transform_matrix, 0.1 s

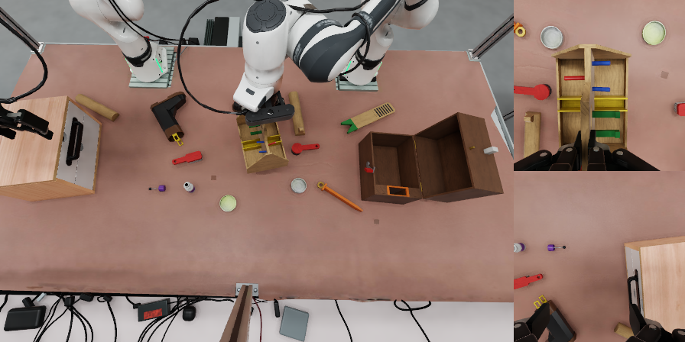R 577 -540 424, -2 -4 -100, 2 -100 4, 88. L 447 43 308, -2 0 -100, 22 -98 -1, 9. Camera 836 32 936, -32 -1 -95, -2 100 0
right matrix: 1.000 0.018 -0.021 0.577 0.017 -0.999 -0.038 -0.540 -0.022 0.038 -0.999 0.424; gripper: 0.088
left matrix: 0.975 0.220 -0.019 0.447 0.220 -0.975 0.003 0.043 -0.018 -0.007 -1.000 0.308; gripper: 0.009

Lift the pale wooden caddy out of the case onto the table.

right gripper: 0.089
left matrix: 0.969 0.246 -0.002 0.458 0.246 -0.969 -0.004 0.013 -0.003 0.003 -1.000 0.288; gripper: 0.000
